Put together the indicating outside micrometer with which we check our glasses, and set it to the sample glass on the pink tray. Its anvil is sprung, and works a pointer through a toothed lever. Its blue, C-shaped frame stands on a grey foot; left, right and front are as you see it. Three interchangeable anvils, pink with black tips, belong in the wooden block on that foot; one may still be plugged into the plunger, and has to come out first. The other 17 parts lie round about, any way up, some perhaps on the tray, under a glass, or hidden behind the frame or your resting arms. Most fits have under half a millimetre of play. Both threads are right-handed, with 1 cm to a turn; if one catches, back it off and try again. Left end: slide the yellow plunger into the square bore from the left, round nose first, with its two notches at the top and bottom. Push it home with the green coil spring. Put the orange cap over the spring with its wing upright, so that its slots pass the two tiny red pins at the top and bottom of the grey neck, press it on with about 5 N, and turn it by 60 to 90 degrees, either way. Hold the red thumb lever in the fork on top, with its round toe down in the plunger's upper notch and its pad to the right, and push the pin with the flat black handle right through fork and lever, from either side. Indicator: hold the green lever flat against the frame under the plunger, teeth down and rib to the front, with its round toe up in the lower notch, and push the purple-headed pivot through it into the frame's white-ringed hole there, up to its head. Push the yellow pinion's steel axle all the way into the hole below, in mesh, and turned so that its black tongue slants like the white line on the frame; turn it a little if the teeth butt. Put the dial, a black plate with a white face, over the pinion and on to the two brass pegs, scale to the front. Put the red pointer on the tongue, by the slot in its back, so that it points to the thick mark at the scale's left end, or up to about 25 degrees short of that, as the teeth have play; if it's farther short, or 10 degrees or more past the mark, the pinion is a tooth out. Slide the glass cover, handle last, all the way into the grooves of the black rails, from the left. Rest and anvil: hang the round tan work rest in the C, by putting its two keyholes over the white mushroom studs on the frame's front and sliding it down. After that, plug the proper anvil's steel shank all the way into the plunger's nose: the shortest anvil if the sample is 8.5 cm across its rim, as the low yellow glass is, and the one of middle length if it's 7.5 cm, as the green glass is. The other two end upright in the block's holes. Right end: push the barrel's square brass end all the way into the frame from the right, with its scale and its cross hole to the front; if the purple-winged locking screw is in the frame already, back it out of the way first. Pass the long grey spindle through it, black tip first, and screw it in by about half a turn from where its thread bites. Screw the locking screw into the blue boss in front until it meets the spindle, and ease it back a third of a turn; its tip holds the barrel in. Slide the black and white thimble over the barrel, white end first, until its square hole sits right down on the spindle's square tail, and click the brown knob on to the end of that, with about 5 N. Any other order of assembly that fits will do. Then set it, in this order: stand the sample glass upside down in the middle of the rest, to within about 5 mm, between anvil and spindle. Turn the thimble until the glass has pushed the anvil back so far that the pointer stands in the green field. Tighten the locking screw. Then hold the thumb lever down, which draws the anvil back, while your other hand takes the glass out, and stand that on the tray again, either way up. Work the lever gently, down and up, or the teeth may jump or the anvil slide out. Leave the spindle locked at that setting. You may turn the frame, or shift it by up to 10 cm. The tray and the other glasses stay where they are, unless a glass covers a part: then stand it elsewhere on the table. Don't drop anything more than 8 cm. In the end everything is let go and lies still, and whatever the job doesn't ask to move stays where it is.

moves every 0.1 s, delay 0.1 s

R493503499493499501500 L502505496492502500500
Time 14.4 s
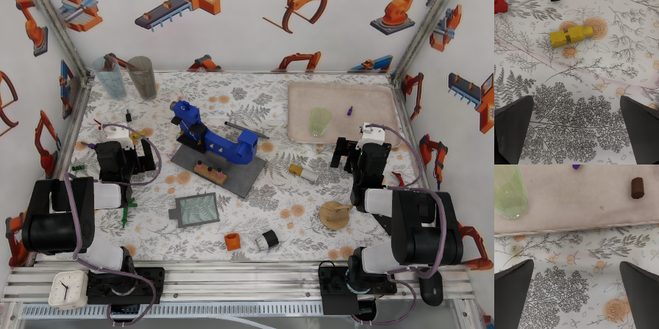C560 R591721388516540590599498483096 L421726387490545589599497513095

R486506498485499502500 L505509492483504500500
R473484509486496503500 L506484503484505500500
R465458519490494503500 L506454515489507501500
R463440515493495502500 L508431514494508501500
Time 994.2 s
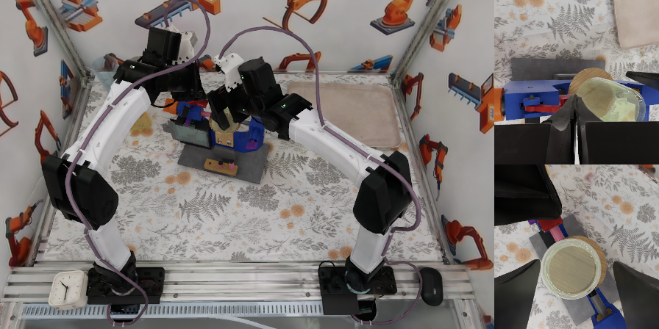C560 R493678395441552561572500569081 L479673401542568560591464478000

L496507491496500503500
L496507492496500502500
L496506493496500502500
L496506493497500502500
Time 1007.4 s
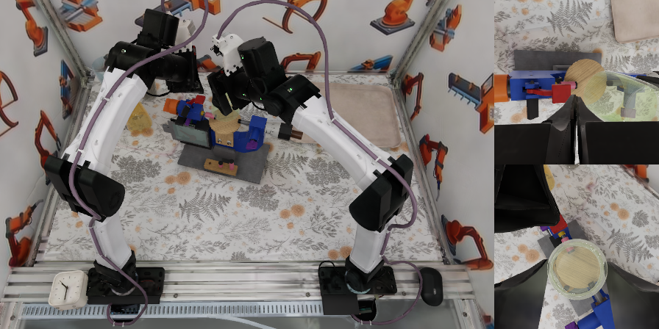C560 R492663394440552561572501570061 L478663399540571557591465480000

R530502514499494496490 L464499484505499504500
R534501516499495497490 L458494475506499505500
R532499516499495498490 L458488469508499504500
R520498508499495498490 L471485476508500503500
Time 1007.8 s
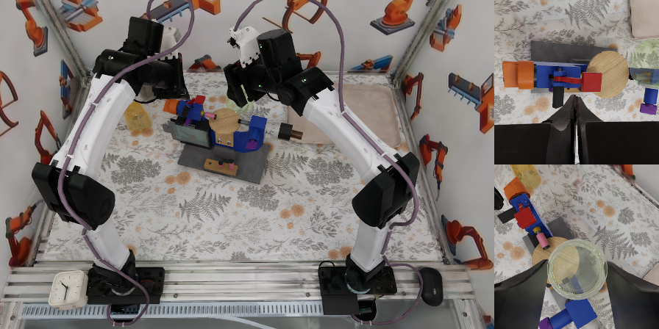C560 R503664401442553561572500569061 L468666396535573559593468483000

R518500509500495498490 L472493476507500504500
R518502512501495499490 L472502475505500505500
R523505518501495499490 L465509470503498506500
R519505517501496499490 L472503475504499505500
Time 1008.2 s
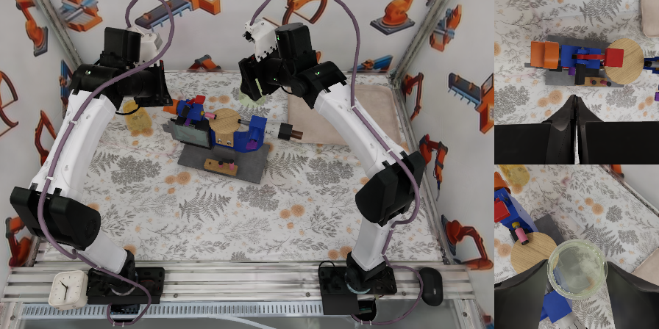C560 R511664406442553562572499569061 L458666389531572562595472485000

R517513517501496499490 L473501475505499505500
R513520517500495499490 L472505473505500506500
R516527520500495499490 L466511468503499507500
R515526518499496499490 L473508473503499506500
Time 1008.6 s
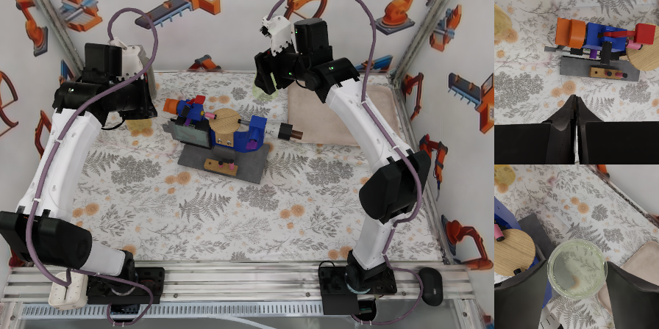C560 R520665412442552563573497569061 L449668382526572565596476488000

R516530518499497499490 L474506474504500506500
R516533517498496499490 L471508474504500507500
R520536518498496499490 L465512470503499508500
R515530515498496499490 L474508476503500507500
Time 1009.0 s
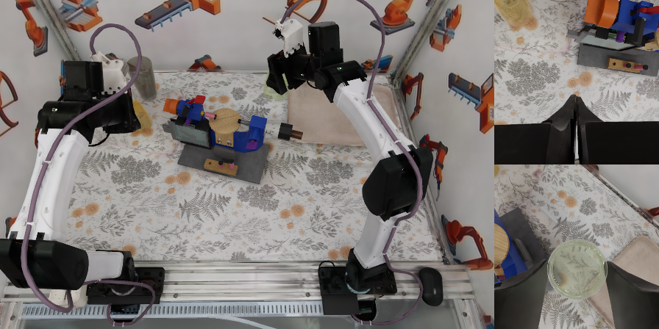C560 R528671417444552564574497568061 L439671376520572567598481492000

R516530513499496500490 L476508477503500507500
R516531512499495500490 L473510476503500508500
R522535513499495500490 L465514472502498509500
R517528511499496500490 L475510477502499507500
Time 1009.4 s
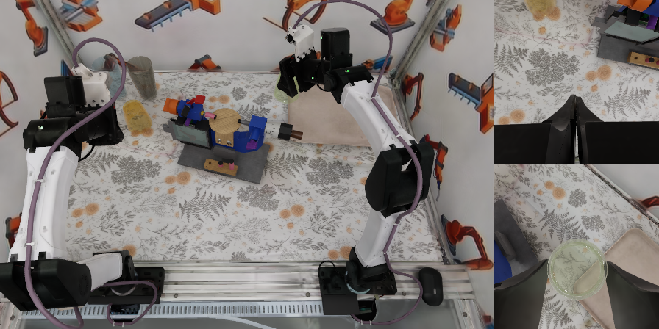C560 R537678421444553564574497567061 L428674370512571569599487497000

R518529510499496500490 L477509476502500508500
R518531508499495501490 L476513474502499508500
R523535508499495501490 L470516469501497509500
R519532507499496500490 L478512475501499508500
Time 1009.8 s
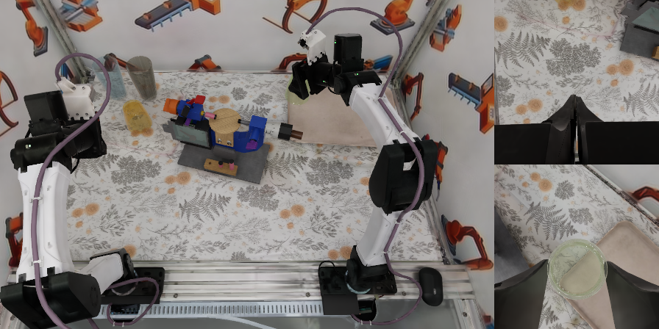C560 R546684424445552565575496566061 L418677363503571570600493503000

R519532506499496500490 L487509480501499506500
R519532505500495501490 L492511482500499504500
R525535505500495502490 L491513480499496502500
R519530504499496501490 L494510484
